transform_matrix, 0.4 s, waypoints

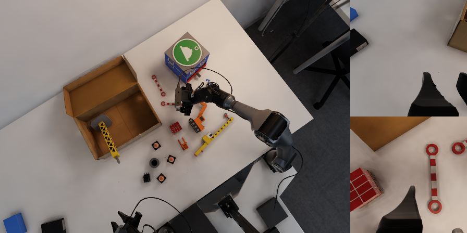R 453 -83 62, 30 40 -86, 80 -60 0, 67. L 189 373 208, 72 32 -62, 40 -92 -2, 35. Camera 270 65 1088, 13 -9 -99, -56 -83 0
right matrix: 0.521 0.798 0.302 0.453 0.688 -0.602 0.404 -0.083 0.505 -0.003 -0.863 0.062; gripper: 0.067
left matrix: 0.571 0.399 0.718 0.189 0.235 -0.917 0.323 0.373 0.787 -0.015 -0.617 0.208; gripper: 0.035

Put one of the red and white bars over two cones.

right matrix: 0.520 0.799 0.302 0.456 0.689 -0.602 0.404 -0.079 0.504 -0.002 -0.864 0.055; gripper: 0.044
left matrix: 0.571 0.399 0.718 0.189 0.234 -0.917 0.323 0.373 0.787 -0.016 -0.617 0.208; gripper: 0.036
